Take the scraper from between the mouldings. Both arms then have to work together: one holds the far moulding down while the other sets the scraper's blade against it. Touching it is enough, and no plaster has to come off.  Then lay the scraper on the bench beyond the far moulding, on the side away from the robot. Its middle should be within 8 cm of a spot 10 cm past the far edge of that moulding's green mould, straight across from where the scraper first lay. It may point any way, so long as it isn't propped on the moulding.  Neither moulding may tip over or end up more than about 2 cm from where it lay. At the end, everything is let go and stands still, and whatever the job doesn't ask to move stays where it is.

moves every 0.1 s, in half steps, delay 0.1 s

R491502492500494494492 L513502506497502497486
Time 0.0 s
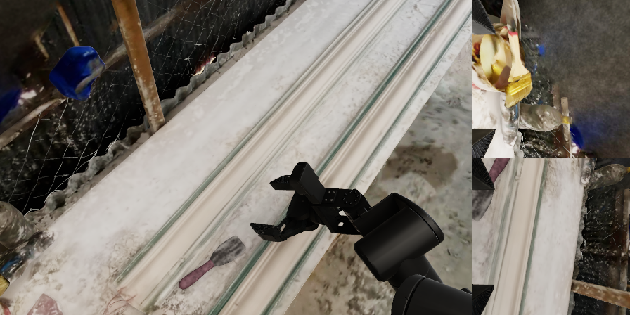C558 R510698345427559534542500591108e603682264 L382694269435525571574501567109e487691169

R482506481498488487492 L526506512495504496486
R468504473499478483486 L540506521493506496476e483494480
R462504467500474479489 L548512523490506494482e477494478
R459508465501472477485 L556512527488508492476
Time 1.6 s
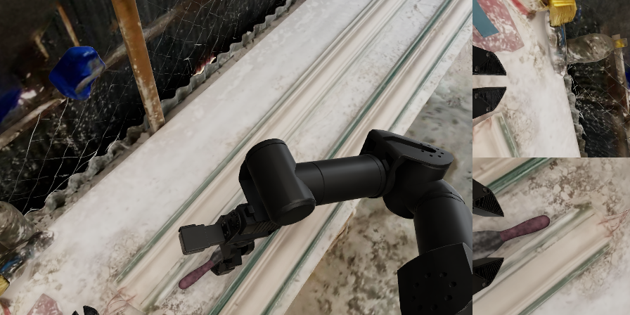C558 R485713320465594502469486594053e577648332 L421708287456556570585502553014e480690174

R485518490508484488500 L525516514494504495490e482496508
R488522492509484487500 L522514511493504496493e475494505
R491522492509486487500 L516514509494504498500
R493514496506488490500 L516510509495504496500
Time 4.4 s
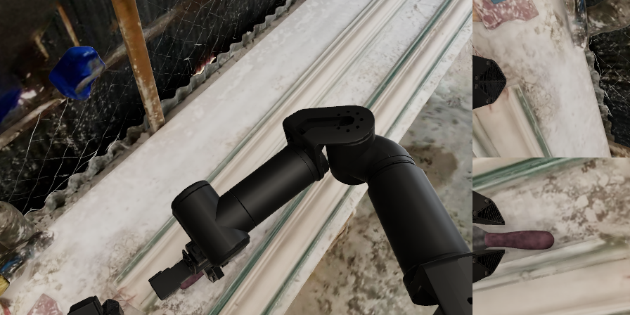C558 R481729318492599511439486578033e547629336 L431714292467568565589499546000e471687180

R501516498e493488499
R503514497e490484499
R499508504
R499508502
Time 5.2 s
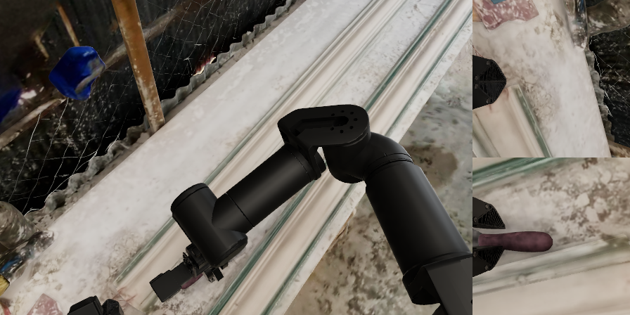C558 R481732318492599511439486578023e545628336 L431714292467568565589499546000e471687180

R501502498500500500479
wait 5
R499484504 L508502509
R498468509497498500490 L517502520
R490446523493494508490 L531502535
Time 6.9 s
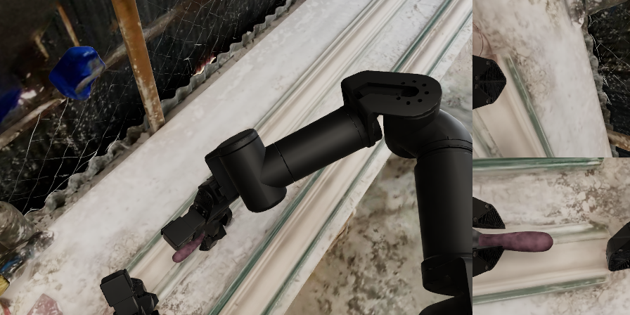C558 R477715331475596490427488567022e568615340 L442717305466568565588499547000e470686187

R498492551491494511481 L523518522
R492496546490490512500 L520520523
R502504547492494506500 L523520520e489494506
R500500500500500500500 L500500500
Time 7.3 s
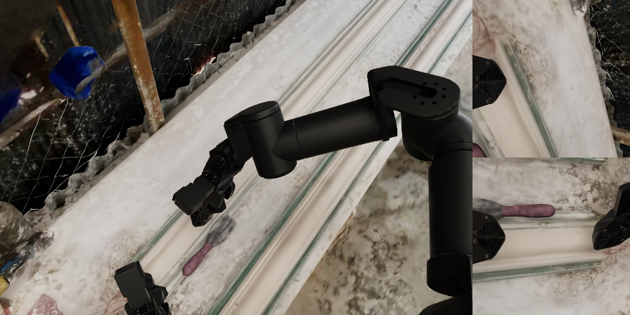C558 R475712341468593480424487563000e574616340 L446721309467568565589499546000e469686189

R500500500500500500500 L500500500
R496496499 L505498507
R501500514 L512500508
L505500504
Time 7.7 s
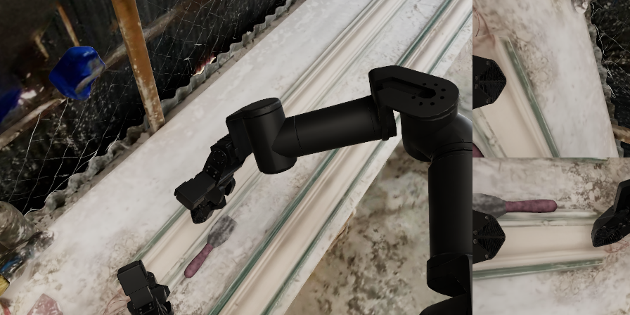C558 R475712342467592480424487563000e574617340 L446722309467569565589500546000e467685189

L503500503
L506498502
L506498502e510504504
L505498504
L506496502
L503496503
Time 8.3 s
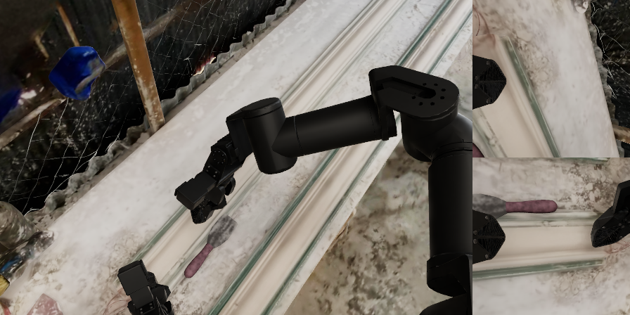C558 R475712342468592480423487563000e575617340 L446722309467569565589500546000e468685189

L503498503
L503498503
R507506480505500497515 L503498503
R516512461511500494515 L503498503
R517518446515498492528 L503498503
R516522451515498492520 L504498501
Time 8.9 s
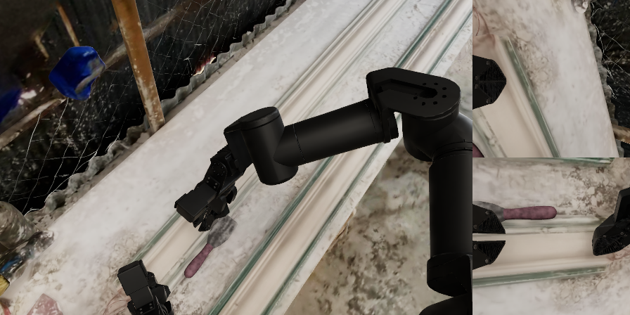C558 R477714338470594485424486563014e574616340 L446722310467569565589500546000e468685189

R512518455511496494513 L504498501
R509518468511498494520
R508520475512498492517
R508522475511498494512
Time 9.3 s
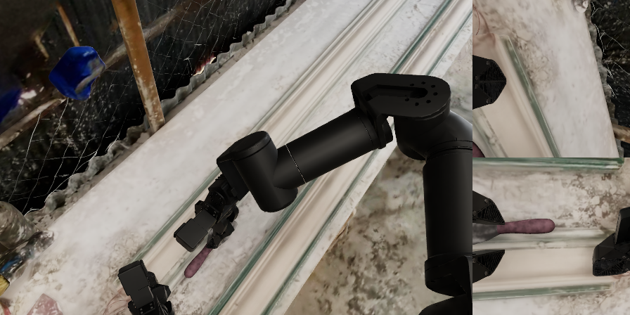C558 R479718331475597495422483561037e571616340 L446722310467568565589500546000e469685189

R507518482508498494500
R506516487508498494506
R502514491510498495505e477512499
R505516491508498494500
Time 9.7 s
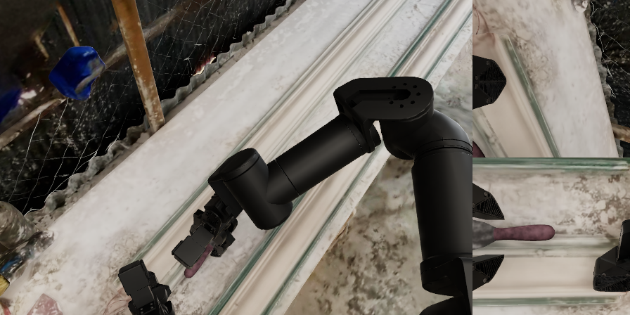C558 R480721329479598502421482559047e566617340 L446722310467568565589500546000e469685189

R504514490508500494500
R500508494505500497500
R498506493507498495500
R501508498511498494500
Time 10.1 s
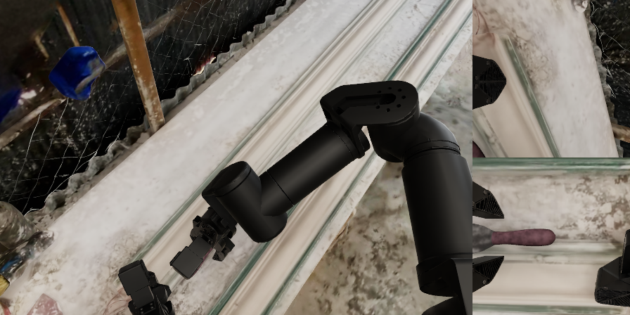C558 R481723328483598507421482558049e561618340 L446722310467568565589500546000e469685189

R500506494508498497500
R500504494
R501502496
hold
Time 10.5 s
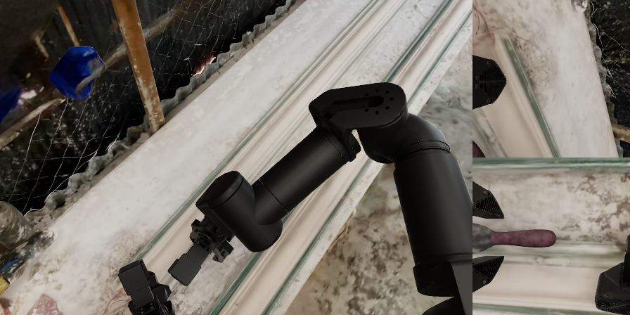C558 R481724328484598511420481557049e558619339 L446722310467568565589500546000e469685189

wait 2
R498504499500500500491
R498510499500500500491
R497514500498500499493
R498514499498498499490
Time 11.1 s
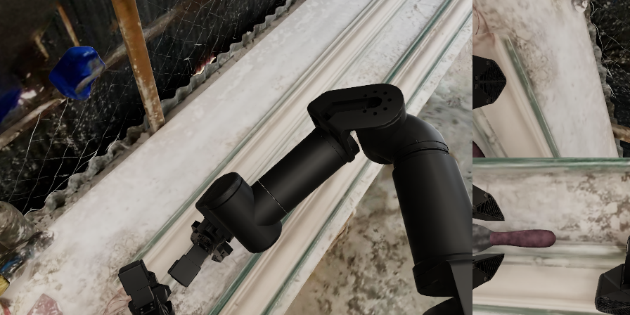C558 R481725328484598511420481557043e557619339 L446722310467568565589500546000e469685189

R500514500500498500492
R503516500500498500494
R502514501
R502514501
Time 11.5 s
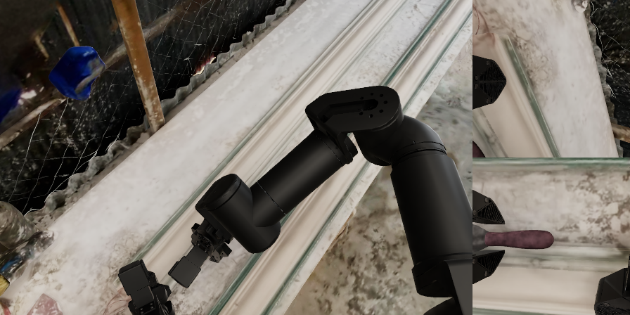C558 R480728328484598511419481556035e557620339 L446722310467568565589500546000e469685189

R500514500
R501514498
R502514501
R502512501
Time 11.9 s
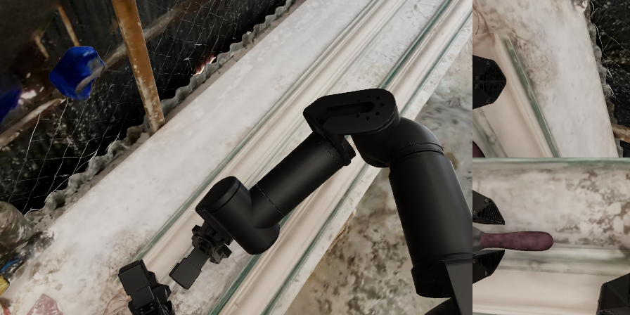C558 R480730328484598511419481556034e556622339 L446722310467568565589499546000e469685189

R502510501
R501508498
R500500500
hold
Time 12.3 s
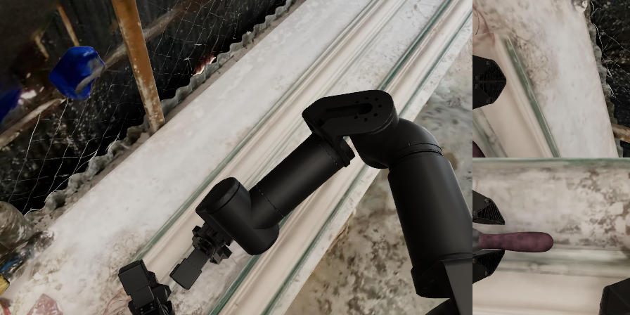C558 R480731328484598511419481556034e556622339 L446722310467568565589499546000e469685189

R500498500
R501498498
hold
R508498497498500496500
R514498493495500493500
R513500491494500492500
R515502489495500490500
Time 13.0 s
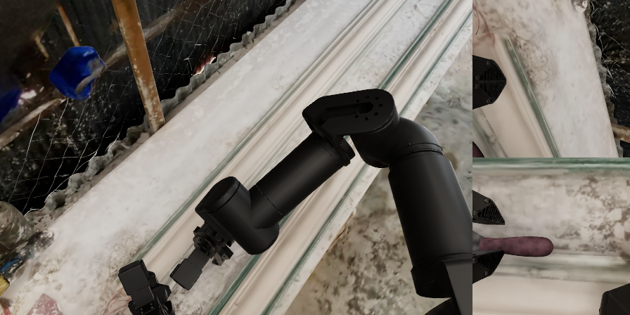C558 R482731326487599508419485556034e556622339 L446722310467568565589499546000e469685189

R513504491495500490500
R512504492494500492500
R510502495497502495500
R510502495497502495500
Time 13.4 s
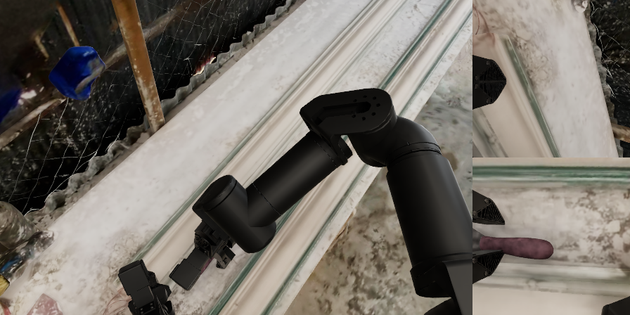C558 R485732324493600504418492557034e555621339 L446722310467568565589499546000e469685189

R508502494497500495500
R508502494497500495500
R507504495
R503506500
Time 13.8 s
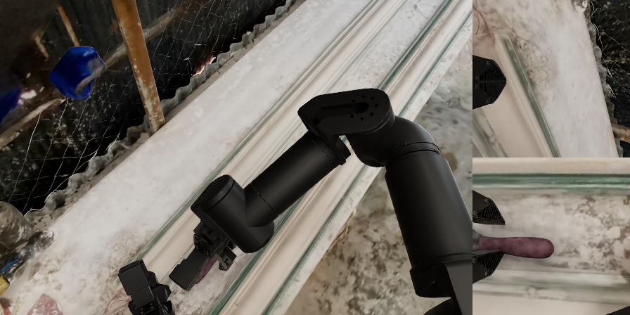C558 R487732323497600502418496557034e554621339 L446722310467568565589499546000e469685189

R502504501500500500467
R503504500500500500467
R501502498500500500477
R501502498500500500478
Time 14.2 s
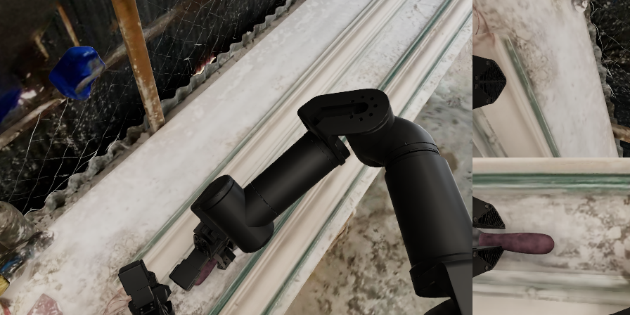C558 R487732323497600502418496557023e554621339 L446722310467568565589499546000e469685189

R503502500498498499478
R503502500498498499478
hold
hold
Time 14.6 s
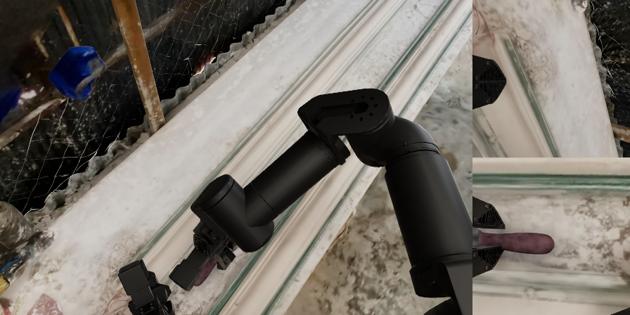C558 R486732323497600502418496557023e554621339 L446722310467568565589499546000e469685189

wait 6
R500486503 L500502503
R499470507 L502504504
R486450517495500506490 L505510504
R479440527490500512490 L505514504e483492498
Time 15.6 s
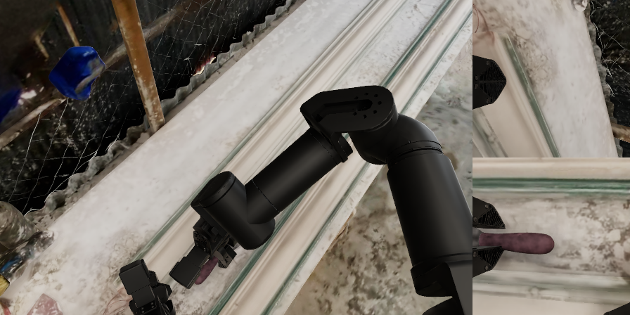C558 R487729324498600500418498557023e556619339 L447722310467568565589499546000e468685190

R475438542486500517490 L503518503e477490496
R472442550484500518490 L496518499
R483464538492502512490 L498512499
R482472540488502514490 L498512499
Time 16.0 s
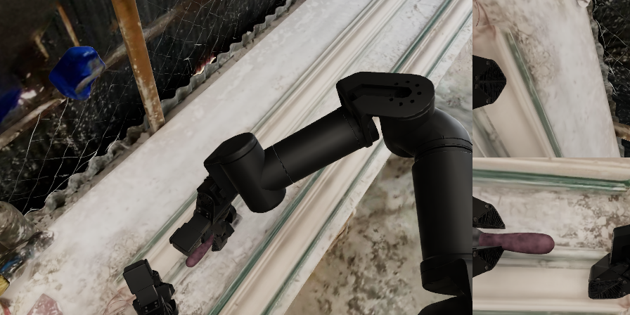C558 R483719331488599490418496557023e566615340 L448724311467568565589499546000e466684189

R472466545480498517490 L496516499e483492496
R481474550490504512490 L497514497e478490494
R482486540491502511490e514516499 L494514495
R480490533487498512490e506522500 L495516493
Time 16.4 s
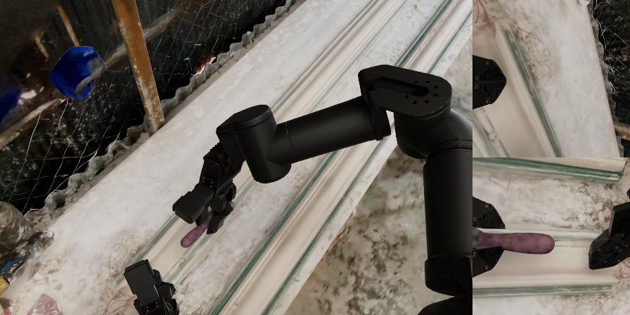C558 R480714338480596480418495557023e571616340 L448725312467568566589498546000e464683189

R483494544488502511490 L495520493
R485504529492502506490 L497520492
R485510521 L498522490e484492497
R487510512 L498524490e483492496
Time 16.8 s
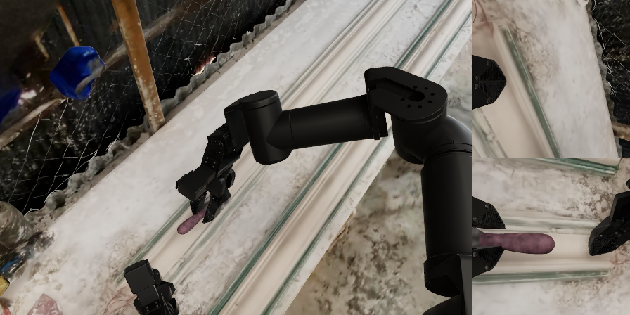C558 R477714345474593473418494558023e571619340 L448725312467567567589498546000e464683189

R488504508 L496524489
R490504505 L498524487
R490506502 L498524487
R490508502 L498524487
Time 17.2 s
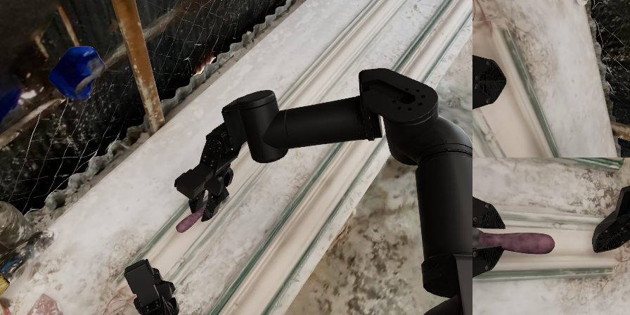C558 R476716347474593473418494557023e569620340 L448725313467566567589498546000e462682189

R492504501 L499524486e485492495
R494502500 L499524486e483492496
R494504500 L498524487494500500500
R494504500 L498524487494500500500
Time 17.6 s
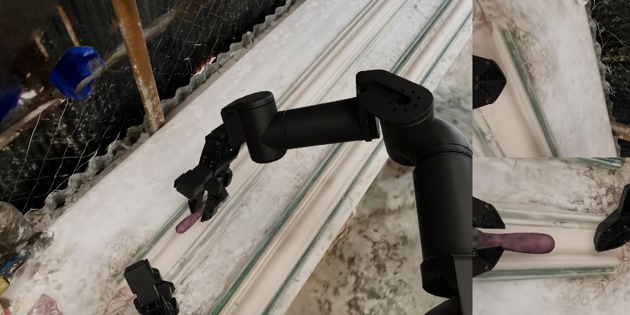C558 R476718347474593473418494557023e568621340 L448725313467566567589498546000e460681188

R496502499 L499524486494500500500
R496500499 L499524486493500499500
R496500499 L499524486493500499500
R496498499 L499524486494500500500
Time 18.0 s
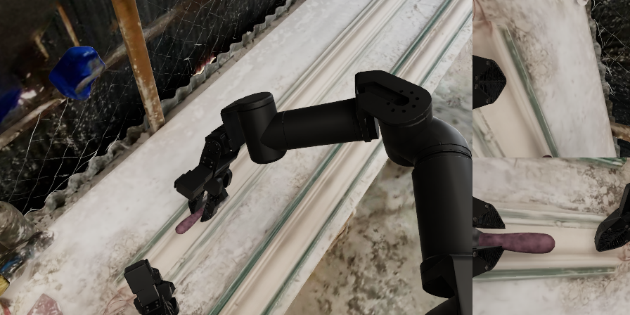C558 R476718347474593473418494557023e568621340 L448725313467566567589498546000e460681188

R496498499 L499524486494500500500
R496498499 L499524486494500500500e493496496
R496498499 L499524486493500499500e493496496
R496498499 L499524486492502501500
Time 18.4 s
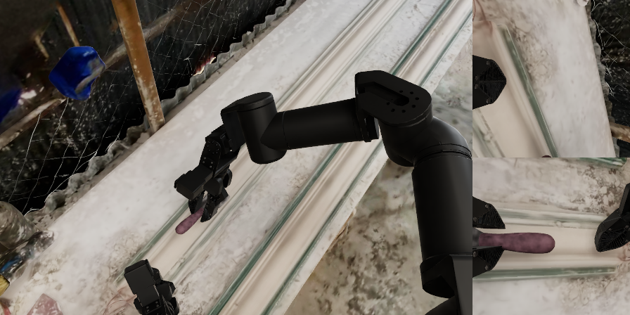C558 R476719347474593473418494557023e568621340 L448725313466566567588498547000e459681188

R496498499 L499524486493502502500
R496498499 L499524486494500500500
L499524486
L499524486494500500500
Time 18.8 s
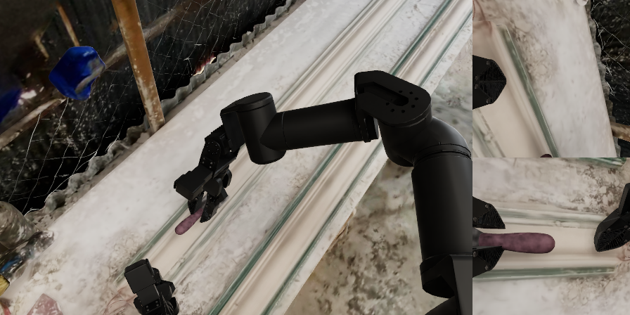C558 R475718347474593473418494557023e568621340 L448725313466566567589498546000e459680189

L499524486493500499500
R500502500 L499524486493500499500
R500506500 L499524486494500500500
R500506500 L499524486
R501504498 L499524486494500500500
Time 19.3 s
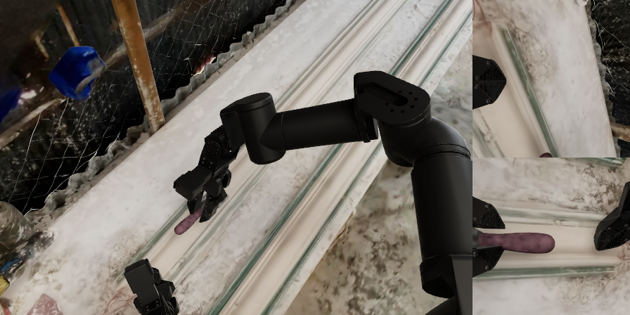C558 R475719347474593473418494557023e568621340 L448725313466566567589498546000e459680189

L499524486493500499500
L499524486493500499500
L499524486493502499500
L499524486494502500500
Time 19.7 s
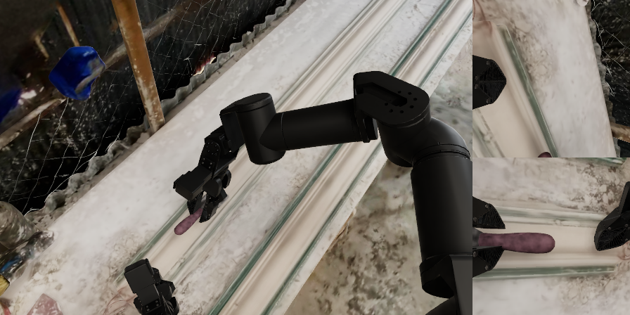C558 R475719347474593473418494557023e567621340 L447725313466566567588498547000e459680189

L499524486
L500524484494500500500
L500524484493500499500
R486492504503500500490 L500524484493500499500
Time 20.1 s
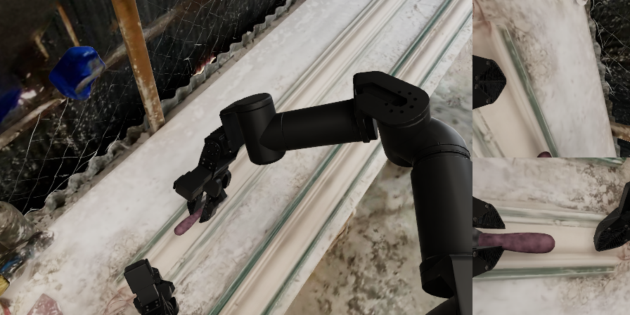C558 R475719347474593473418494557023e567621340 L447725313466566567589498546000e459680189

R471482509506502500490 L500524484494500500500
R444482513511504499490 L499516486494500500500
R427486514515508497490 L500508484493500499500
R448490505510504501490 L499508486494500500500
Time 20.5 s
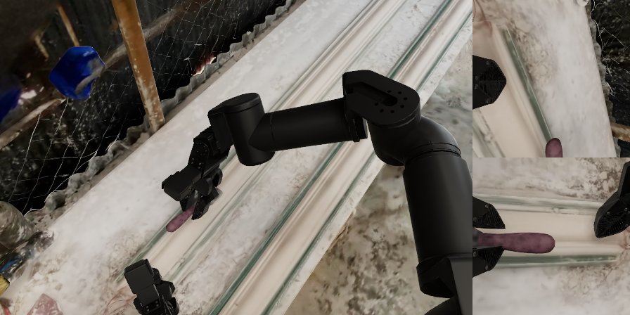C558 R468718349475594479420492560023e562621340 L448725312466567566589498547000e459680188

R448494505510504501490 L498498490497500500514
R439504513515508497490 L499486492497500500506e483490498
R442502500511502499490 L497484495e482488500
R445506503510504498490 L494476498500502503511
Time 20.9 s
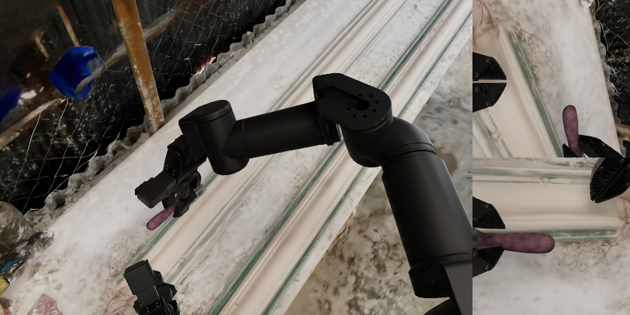C558 R457718350475596488422487562023e551621338 L448724311467569565588499547005e457679188

R437514515514508496490 L500474494499500502513
R445510503511504499490e446522480 L497478495500500500510
R448514505511504499490e449528477 L498476496502500501519
R448522508511508496490 L498476490500500500517
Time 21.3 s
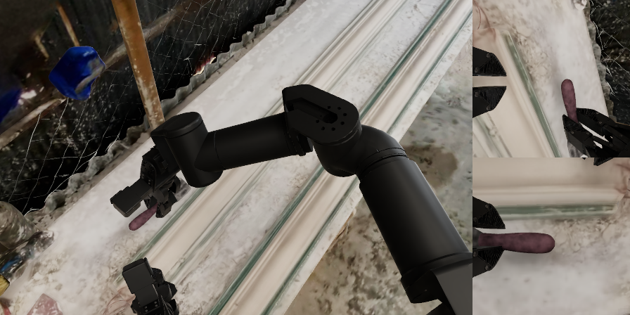C558 R447721352477597498424483563023e539623334 L449720310467569565589499546017e456678188

R448520500510504498490 L499478492500500500512
R459518504508502499490 L495480490500500503520
R471518509507504498490 L498482490500500500517
R475516505506504500490 L498484490500500500512
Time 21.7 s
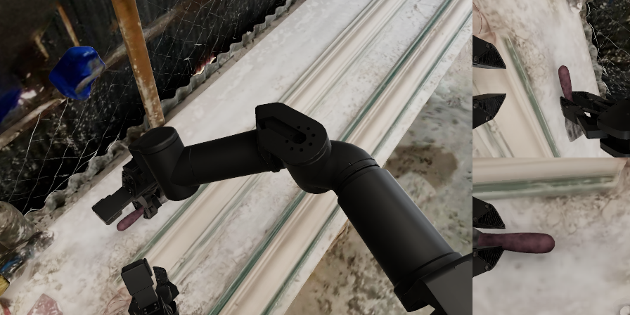C558 R438725354478598505426480565023e529628329 L449715308467568565589499546038e455678187

R480514501 L497488492e487492494
R489508504 L498494493e487492497
R490506502 L497492495499500502516
R490506502 L501492493500500500516
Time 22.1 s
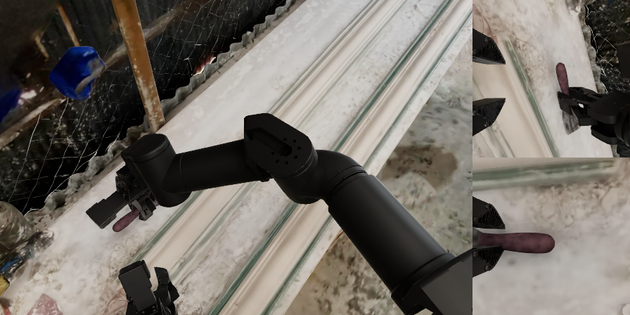C558 R435728354479597507427479565023e524630326 L450713307467569565589499546048e454677186

R492508501501500498490 L499490492502500501512
R492508501 L498490490
R492506501 L498494493
R496508502 L497494495499500502508
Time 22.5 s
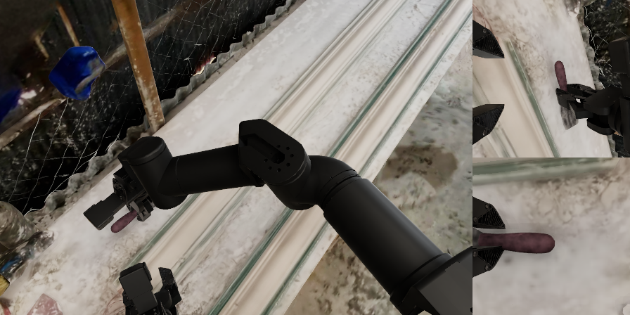C558 R433730354479598508427479565023e522632324 L450711306467568566589499546061e453677186

R497508503 L497494492499500502508
R499504502 L497494495500498500506
L494498498
hold
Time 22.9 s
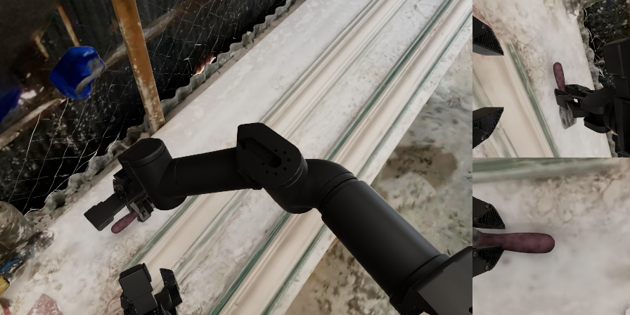C558 R433731354479598508427479565023e521633323 L450710305467568565589499546068e453677185

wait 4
R498498499500500500524
R498498499502500501524
R500492500502500501527
R503488500500500500515
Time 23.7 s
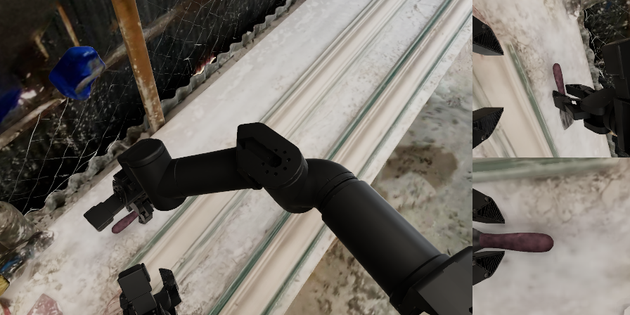C558 R433731354479597508427479565041e522632323 L450710305466568565588499547068e453677185

R508468499500500500513
R512452495500500500509
R516428490500500500512
R520416483500500500508
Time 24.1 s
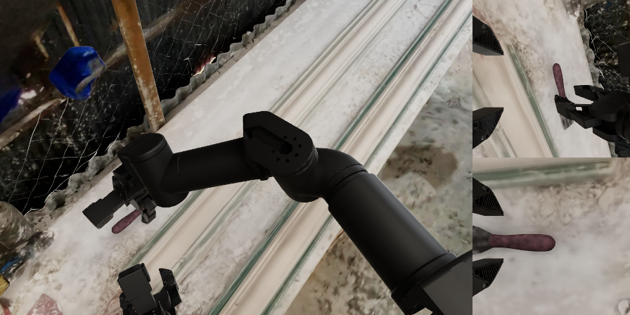C558 R435724353479598508427479565058e525627327 L450710305466568565588499547068e453677185

R517424483499500502511
R517438483499500502508
R511466491500500500505
R501488496e507504504
